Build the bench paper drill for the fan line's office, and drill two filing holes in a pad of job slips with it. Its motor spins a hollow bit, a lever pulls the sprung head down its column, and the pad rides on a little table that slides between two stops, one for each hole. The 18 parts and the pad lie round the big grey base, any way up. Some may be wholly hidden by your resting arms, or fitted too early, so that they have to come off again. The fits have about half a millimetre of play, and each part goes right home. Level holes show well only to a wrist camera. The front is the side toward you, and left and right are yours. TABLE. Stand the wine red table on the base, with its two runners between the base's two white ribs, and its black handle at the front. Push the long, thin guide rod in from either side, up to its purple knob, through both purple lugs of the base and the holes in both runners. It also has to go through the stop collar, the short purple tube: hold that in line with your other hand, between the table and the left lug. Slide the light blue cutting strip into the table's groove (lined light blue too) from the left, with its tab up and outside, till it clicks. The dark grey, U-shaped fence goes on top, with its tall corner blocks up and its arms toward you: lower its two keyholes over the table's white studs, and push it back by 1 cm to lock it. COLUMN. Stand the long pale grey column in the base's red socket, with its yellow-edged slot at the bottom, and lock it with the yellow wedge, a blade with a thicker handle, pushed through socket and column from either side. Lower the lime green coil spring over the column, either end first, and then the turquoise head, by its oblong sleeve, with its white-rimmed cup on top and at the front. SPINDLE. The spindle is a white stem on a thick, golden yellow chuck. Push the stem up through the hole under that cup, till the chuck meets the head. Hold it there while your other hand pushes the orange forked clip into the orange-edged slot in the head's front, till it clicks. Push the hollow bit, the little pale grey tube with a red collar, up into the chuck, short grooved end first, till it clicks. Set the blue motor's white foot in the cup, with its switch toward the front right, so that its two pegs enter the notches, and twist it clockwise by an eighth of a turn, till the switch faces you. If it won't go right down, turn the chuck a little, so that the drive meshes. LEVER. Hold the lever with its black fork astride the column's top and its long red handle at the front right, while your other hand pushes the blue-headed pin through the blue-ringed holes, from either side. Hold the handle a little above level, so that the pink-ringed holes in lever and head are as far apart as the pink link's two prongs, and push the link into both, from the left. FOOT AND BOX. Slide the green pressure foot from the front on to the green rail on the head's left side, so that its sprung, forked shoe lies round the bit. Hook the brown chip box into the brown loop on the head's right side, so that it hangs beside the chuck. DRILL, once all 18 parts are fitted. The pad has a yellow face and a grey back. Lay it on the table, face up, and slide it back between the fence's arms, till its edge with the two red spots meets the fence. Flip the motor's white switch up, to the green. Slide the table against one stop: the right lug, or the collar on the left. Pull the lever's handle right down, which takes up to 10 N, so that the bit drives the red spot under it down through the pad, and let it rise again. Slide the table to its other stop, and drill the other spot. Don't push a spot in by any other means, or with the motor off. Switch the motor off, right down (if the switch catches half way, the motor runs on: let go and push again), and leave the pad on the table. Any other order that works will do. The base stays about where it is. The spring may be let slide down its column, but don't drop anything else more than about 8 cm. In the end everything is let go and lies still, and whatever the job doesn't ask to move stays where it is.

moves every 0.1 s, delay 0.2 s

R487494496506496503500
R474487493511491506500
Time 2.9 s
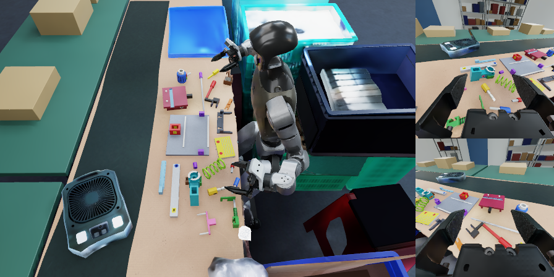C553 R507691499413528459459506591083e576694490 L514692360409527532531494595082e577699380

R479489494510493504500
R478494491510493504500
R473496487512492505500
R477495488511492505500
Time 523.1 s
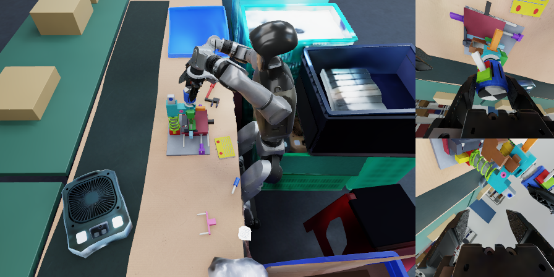C553 R470689471442528423539427444065e538679507 L481681439473596492529500404046e517627404

L499504500
L500502500
hold
hold
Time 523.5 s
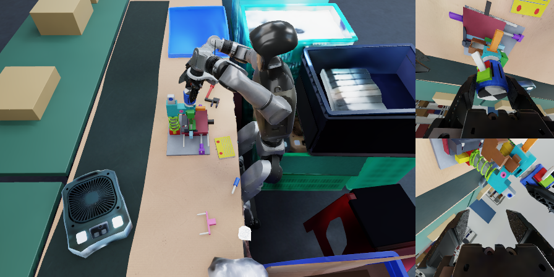C553 R470689471442528423539427444065e538679507 L481682439473596492529500404046e517628404

L500503500
L499505500
L499507500
L500505500
L500504500
L500505500
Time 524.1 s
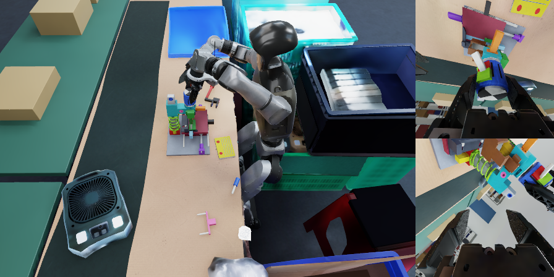C553 R470689471442528423539427444065e538679507 L481684439473596492529500404046e517628404

L499506500
L499505500
L500503500
L500503500
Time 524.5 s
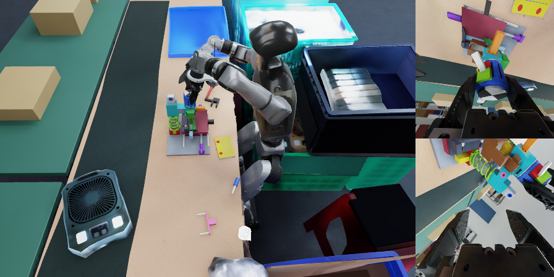C553 R470689471442528423539427444065e538679507 L481684439473596492529500404046e516628404

L500503500
L500503500
L500503500
L500503500
L500503500
L500503500
L500503500
L500503500
L500503500
L500503500
L500503500
L500503500499508499490
L499502500499516499490
L499502500499520499490
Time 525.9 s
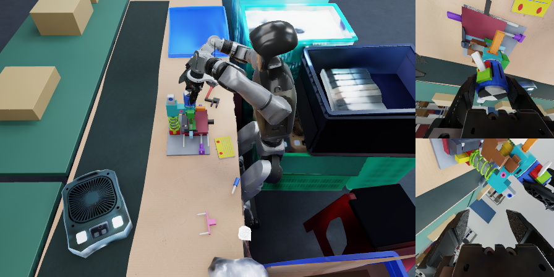C553 R470689471442528423539427444065e538679507 L481685439472596492527500404046e516628404

L500501500499521500490
L500501500499521500490
L500500500499521500490
L499499500499521499490
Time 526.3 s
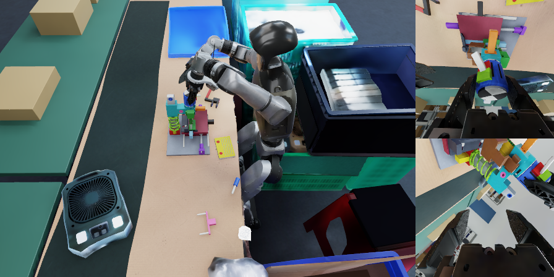C553 R470689471442528423539427444065e538679507 L481685439471596498503499400046e515629402

L500499500499521499490
L500498500500520500490
L500499499500520500490e494509494
L500499500499521500490e493510495
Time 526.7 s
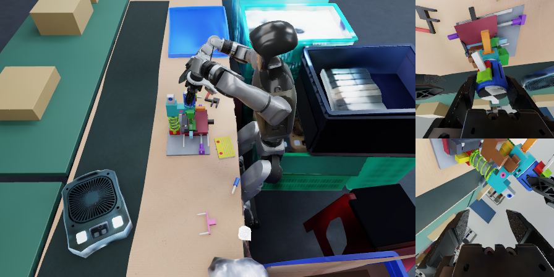C553 R470689471442528423539427444065e538679507 L481685439472596504478498403046e514631400

L500498500499521500490
L500497500499521501490
L500497500499521501490
L500497500499514501490
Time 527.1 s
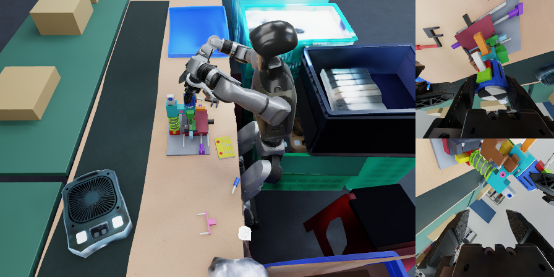C553 R470689471442528423539427444065e538679507 L481685438475596510458498409046e512634399

L500497500499507501490
L502497502500503500490
L502497502
L502497502
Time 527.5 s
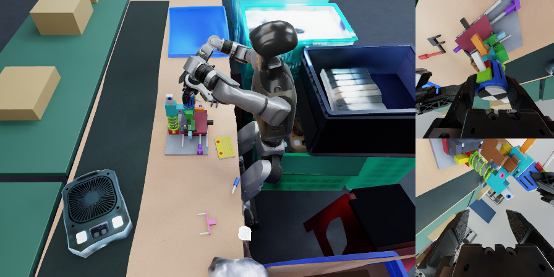C553 R470689471442528423539427444065e538679507 L480685438476596513446498416046e512635399

L502497502
L502498502
L502498502
L502498502
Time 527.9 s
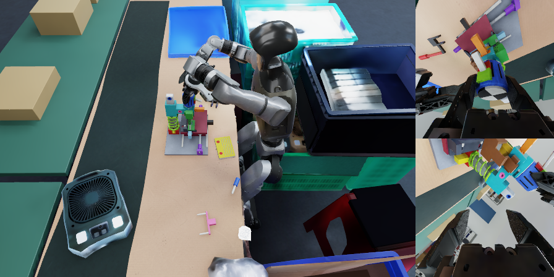C553 R470689471442528423539427444065e538679507 L480685438476596513446498416046e511635399

L502498502
L501498501
L501498501
L501498501
L500498501
hold
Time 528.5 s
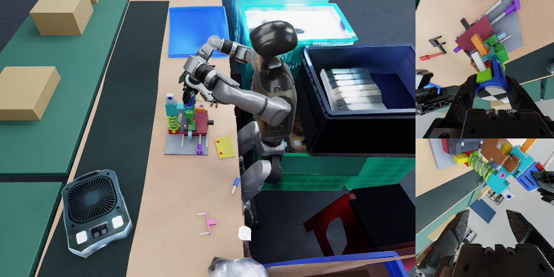C553 R470689471442528423539427444065e538679507 L481685438476596513445498416046e512635399

hold
hold
hold
hold
hold
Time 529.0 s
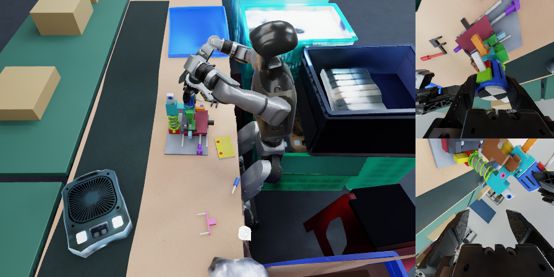C553 R470689471442528423539427444065e538679507 L481684438476596513445497417046e512635400

hold
L500500500500500500514
L500500500500500500511
L500501499500500500509
L499505497
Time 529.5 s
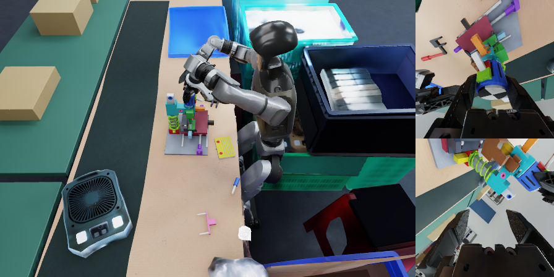C553 R470689471442528423539427444065e538679507 L481683439475596514444498417056e512635400

L499505497
L499504497
L500496497
L502490497
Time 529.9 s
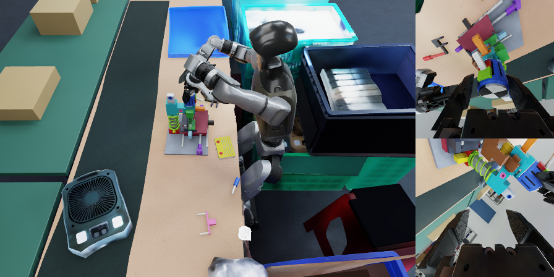C553 R470689471442528423539427444065e538679507 L481684439476596514444498417056e512634400

L504485497
L505484498
L505484497
L505484497
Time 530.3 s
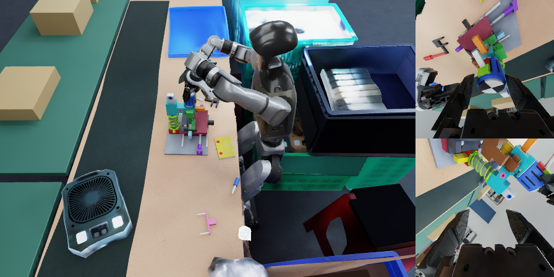C553 R470689471442528423539427444065e538679507 L482680438476596513444497417056e513632400

L503489498
L501495499
hold
hold
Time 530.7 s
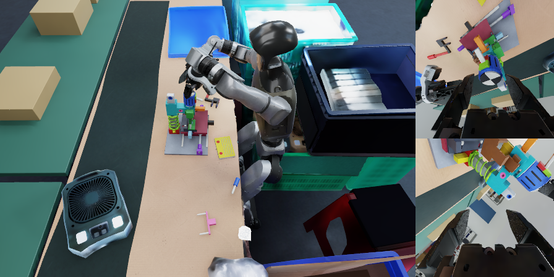C553 R470689471442528423539427444065e538679507 L483676437476596513444498417056e514630400

hold
R506503507498503494500
R512505515496507488500
R515505518493509484500
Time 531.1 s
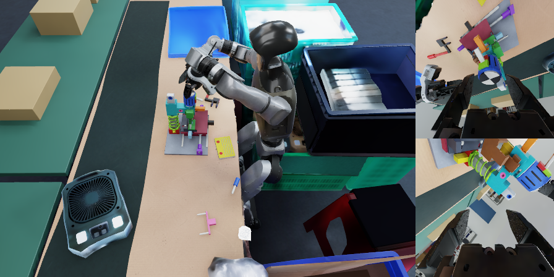C553 R471690471442529424537426444065e539679507 L483676437476596514444498417056e514630400

R514504517492509483500
R513505515491509483500
R512506514491510482500
R512507513491510482500
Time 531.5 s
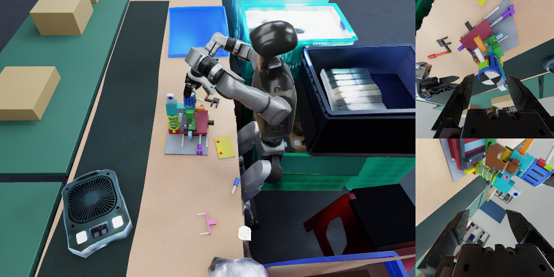C553 R476694478441537428514417446065e543677509 L483676437476596514444498417056e514630400

R511507512491510483500
R510509511491511482496
R510508511491511482500
R510508511491511482493
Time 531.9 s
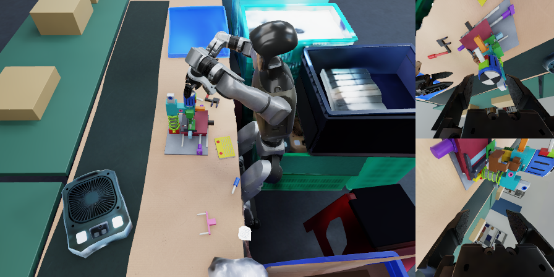C553 R481697483441544433488413453064e547674511 L483676437476596514444498417056e514630400

R509509512491511482495
R509510512491511482493
R509510512491512482495
R510511512491512482494
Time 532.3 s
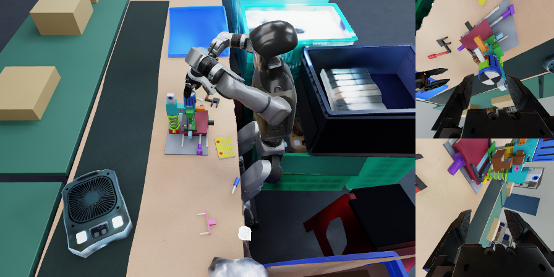C553 R485701487444552436464415463056e550670512 L483676437476596514444498417056e514630400

R509511511491512482495
R509511512492512482493
R510512512492512481495
R510513513492512481494
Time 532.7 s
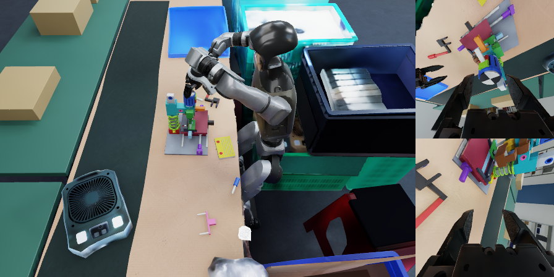C553 R488705490448558438442422476049e551666513 L483676437476596514444498417056e514630400

R509513513492512482500
R509513513492512482494
R509513513492512481495
R510513513493512481493
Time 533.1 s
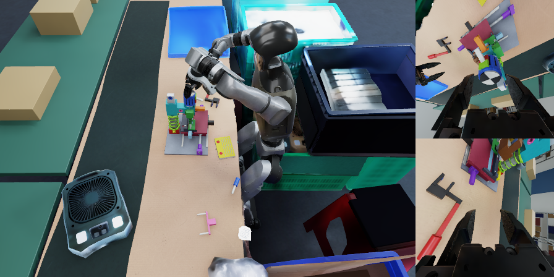C553 R492709493454564438424436490042e550664513 L483676437476596514444498417056e514630400

R510514513493512481495
R510515512493512481493
R509515512493513481495
R511516511493513481500
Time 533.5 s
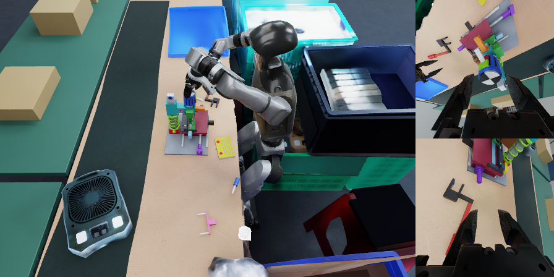C553 R495713497461568438411454505034e550665513 L483676437476596514444498417056e514630400

R511516511493513481500
R510516510493512482500
R508514509494510484500
R508513508495509486500
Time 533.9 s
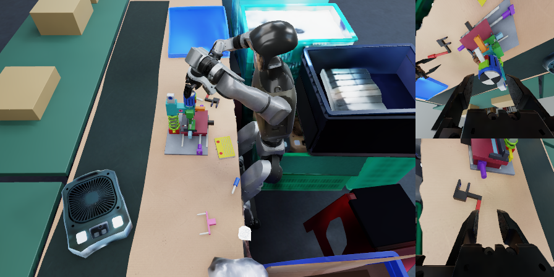C553 R499718499468571437405476520031e549667513 L483676437476596514444498417056e514630400

R507511506497507489500
R506510504497506491500
R504509503498505493500
R504509503498505493500
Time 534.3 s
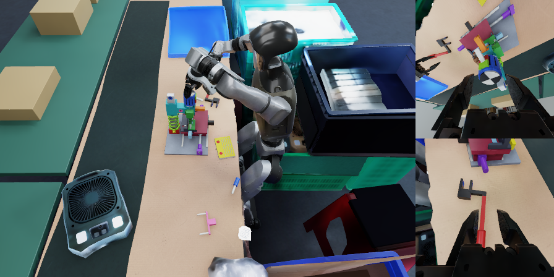C553 R500722500473571435405489528031e548670512 L483676437476596514444498417056e514630400

R504509503498504493500
R504508503498504493500
R504506503499504495500
R504504503499503497500
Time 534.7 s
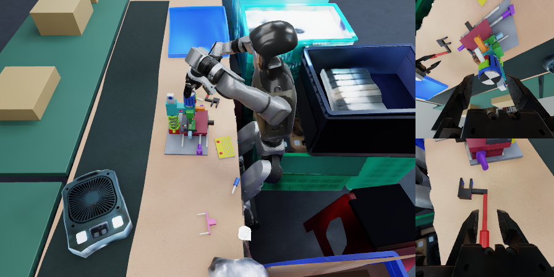C553 R501724500475571435405496532031e547671512 L483676437476596514444498417056e514630400

R503503502
R502502502
R501502502
R501502502
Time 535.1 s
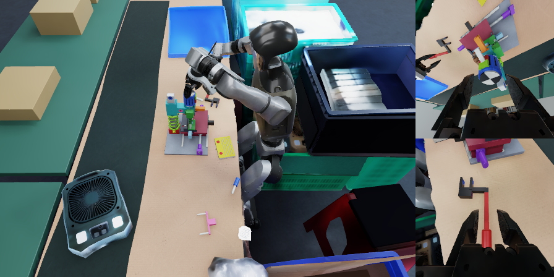C553 R501724501476571434406499533031e547672512 L483676437476596514444498417056e514630400

R501501502
hold
hold
hold
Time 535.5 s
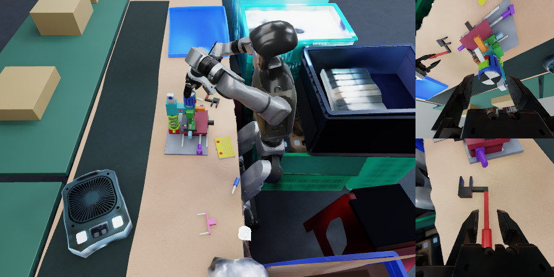C553 R501725501475571434406499534031e547672512 L483676437476596514444498417056e514630400

R498508494
R496515487
R496517486
R498515487
R497512489
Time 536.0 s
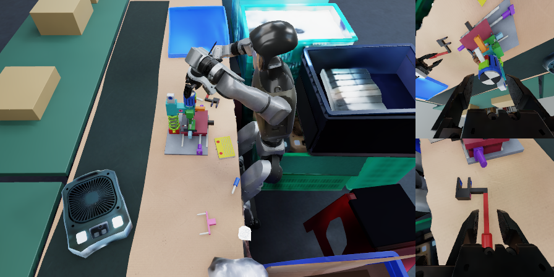C553 R500727499474571434406499535031e547673511 L483676437476596514444498417056e514630400

R497512489
R498508493
R500505496
R500502498
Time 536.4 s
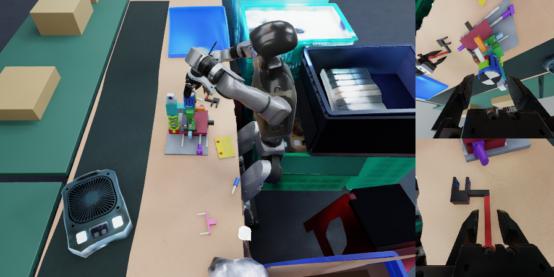C553 R499732495475571434406500535031e546676510 L483676437476596514444498417056e514630400

R500501498
R500501499500499499469
R500501499500499500469
R500501500501499500483
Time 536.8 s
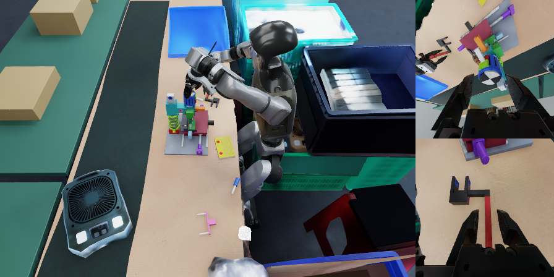C553 R499732495475571434406500535017e546676510 L483676437476596514444498417056e514630400

R501501500501499500491
R502501501500500499491
R501501501500500499491
R502494504
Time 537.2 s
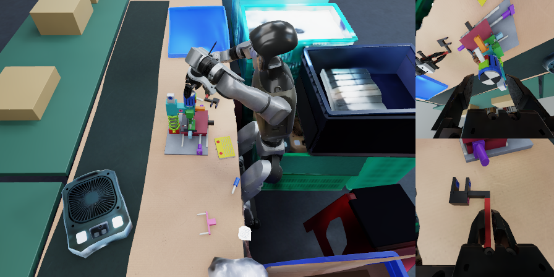C553 R499732494475571434406499534010e546676510 L483676437476596514444498417056e514630400

R503488506
R503483508
R499478506
R497483503
R496490500
